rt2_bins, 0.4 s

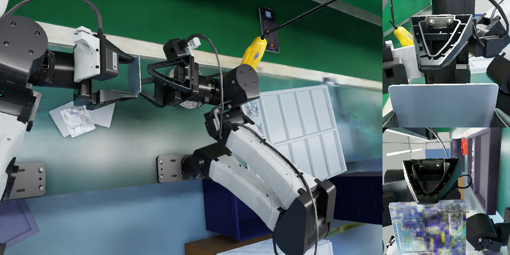R 175 -22 211, 10 99 -1, -3 -1 -100, 90. L 168 16 224, 0 -100 0, -100 0 0, 65. Camera 4 196 702, 13 -53 -84, -8 -85 53

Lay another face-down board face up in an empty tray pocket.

0 128 128 128 128 127 127 20 128 128 128 128 129 128 100
